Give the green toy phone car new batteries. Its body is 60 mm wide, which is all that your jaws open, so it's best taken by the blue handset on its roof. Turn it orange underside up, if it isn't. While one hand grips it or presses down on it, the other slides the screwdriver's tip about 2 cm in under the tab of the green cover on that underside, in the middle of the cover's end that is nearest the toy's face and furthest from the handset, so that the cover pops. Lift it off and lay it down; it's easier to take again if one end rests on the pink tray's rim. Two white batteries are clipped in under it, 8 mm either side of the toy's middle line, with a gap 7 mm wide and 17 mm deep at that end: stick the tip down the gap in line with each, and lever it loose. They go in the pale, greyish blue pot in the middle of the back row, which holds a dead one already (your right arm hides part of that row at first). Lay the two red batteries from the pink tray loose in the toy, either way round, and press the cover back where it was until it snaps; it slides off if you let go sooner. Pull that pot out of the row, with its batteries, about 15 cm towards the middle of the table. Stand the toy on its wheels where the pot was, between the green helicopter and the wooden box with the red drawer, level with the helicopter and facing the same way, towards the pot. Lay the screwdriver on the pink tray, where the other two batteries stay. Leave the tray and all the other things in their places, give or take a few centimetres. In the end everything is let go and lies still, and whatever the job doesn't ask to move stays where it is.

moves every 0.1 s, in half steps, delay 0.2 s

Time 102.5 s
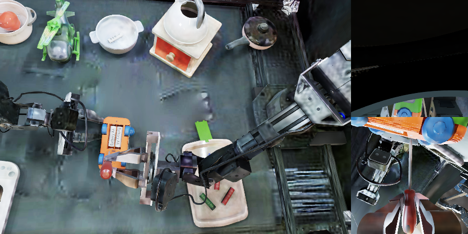C568 R489642278400502507495552415016 L488675305591542502505484599022

R505504516
R503502514
R503508516
R503514518
R505520518
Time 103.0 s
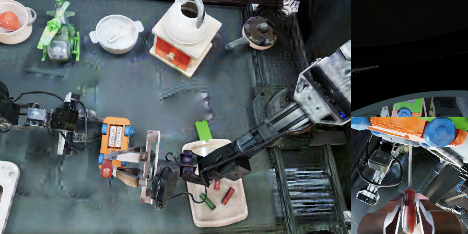C568 R489642278400502507495552415016 L488675305591542502505484599022

R505524518504502498490
R505530516506502496490
R504536520506502494490
R504534520504502494490
R502532522503504492490
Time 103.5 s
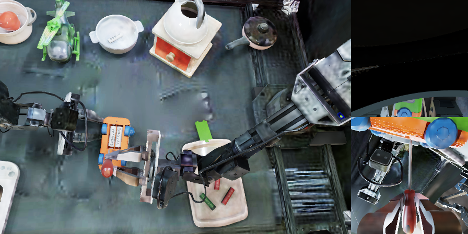C568 R489642278400499506495553415016 L488675305591542502505484599022

R502530522503504492490
R504532522503504490490
R504532524503506490490
R504532524503506490490
R502528524501506492490
R502526520501504492490
R502526520503504492490
R502526522503506492490
R502526522503506492490
R502526522501506492490
R502526522501506492490
R502526522503506492490
R502526522503506492490
R502526522501506492490
R502526522501506492490
R502526522503506492490
R503516518501506492490
R501508514501506492490
R501498510498506494490
R501490508498504496490
R500484502
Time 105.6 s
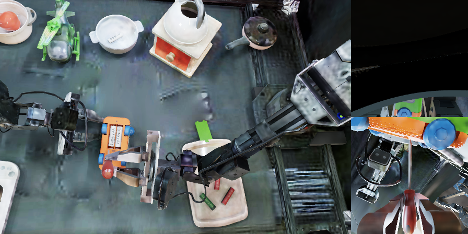C568 R490642278400500506495553415016 L488675306591542502505484599022

R500476500
R499484484514504497490
R497484464528502500490
R497480460520498503490
R495490460520498502490
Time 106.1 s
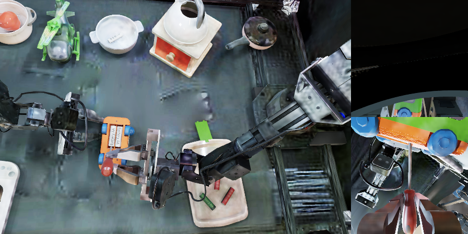C568 R490643278401505509495560420016 L488675306591542502505484599022

R495492462524498502490
R497492458524498502490
R499488464516496503490
R498486468512498505490
R496488470514498505490
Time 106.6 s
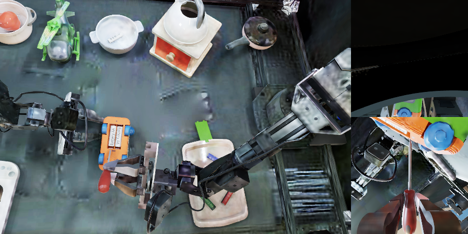C568 R489645273401506510497573431016 L488675306591542502505484599022

R499488466514498505490
R499488466514498503490
R499488466514496503490
R498486470512496505490
R500484474506496504490
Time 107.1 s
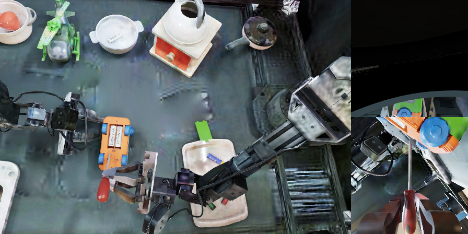C568 R489647270401506511498580441016 L488675306591542502505484599022

R500482478
R500480480
R499480482
R499480482
R499482482
R501484484
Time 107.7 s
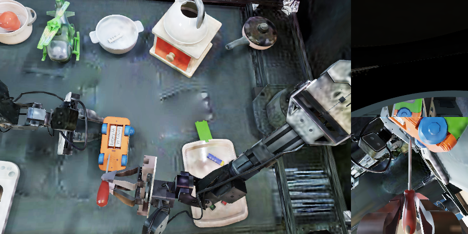C568 R488647269401505511498581442016 L488675306591542502505484599022

R501486488
R500490496
R498492500
R498492500
R500494500
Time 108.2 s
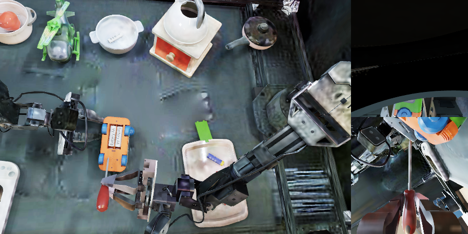C568 R489645267401504510498582442016 L488675305591542502505484599022

R500496502
R500496502
R500496502
R500496502
R500496502
R500496502
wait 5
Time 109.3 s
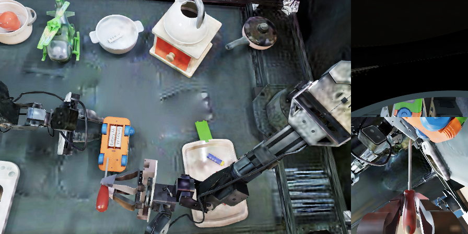C568 R488645267401504510497581442016 L488675305591542502505484599022

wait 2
R507492513486500501490
R514486525470502502490
R519484536462502501490
R519484542462502501490
R519486544462500499490
R519488542462500499490
R514502533476500498490
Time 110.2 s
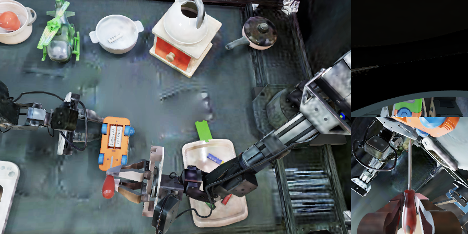C568 R492639272400504509495561421016 L488675305591542502505484599022

R509512519492500497490
R505522512
R503524510
R501524512
R501528512
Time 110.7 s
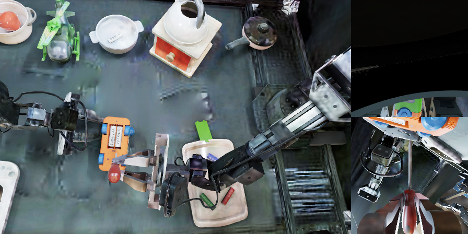C568 R494638276400504508495552415016 L488675305591542502505484599022

R501532514
R501538512
R501536510
R501534508504500494490
R503532510504502494490
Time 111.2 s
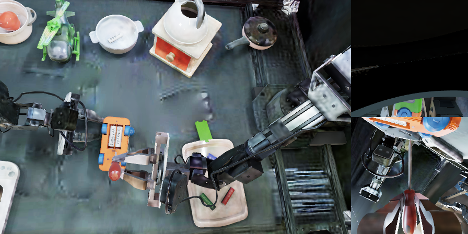C568 R493639277400503508494551414016 L488675305591542502505484599022

R503532512504502494490
R503530514504502494490
R501530514502502494490
R501528514502500494490
R501528512504500494490
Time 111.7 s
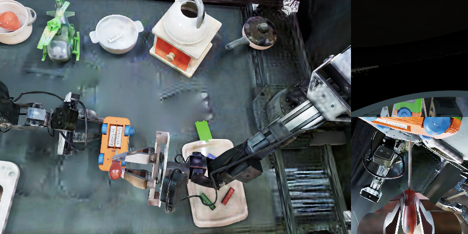C568 R494639277400503508494551414016 L488675305591542502505484599022

R501526514504500496490
R503524512
R503524514502502494490
R503522514502502494490
R503522512504502494490
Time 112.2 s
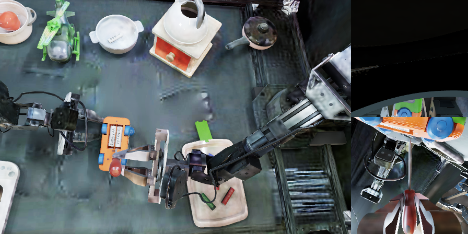C568 R494640279400503508495551414016 L488675305591542502505484599022

R501520510504502496490
R501526512
R503532510504502496490
R503538512504500494490
R501544512507500492490
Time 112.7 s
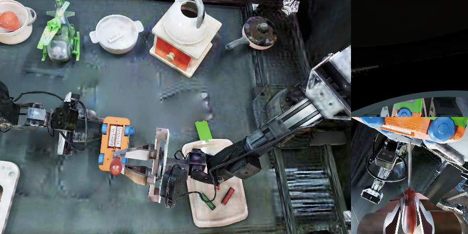C568 R494639279400502509494551414016 L488675305591542502505484599022

R501546514507502492490
R503548512506502494490
R503542510504502494490
R503538510504502494490
R503538510505502492490
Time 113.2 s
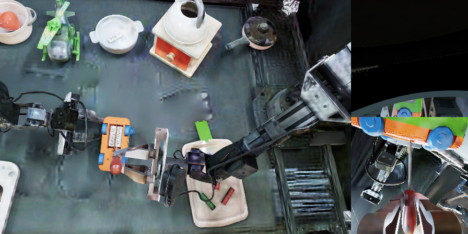C568 R493642280400502508494552415016 L488675305591542502505484599022

R503536510505502492490
R503536510505502492490
R503536510505500492490
R503534510503502492490
R502514506
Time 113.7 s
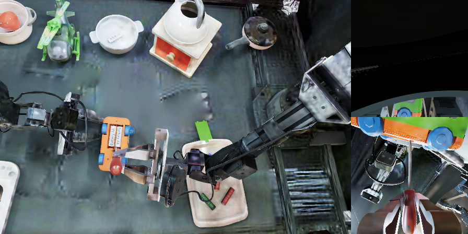C568 R494645280400503508495553416016 L488675305591542502505484599022

R500504504
R500504502
hold
R500504502
hold
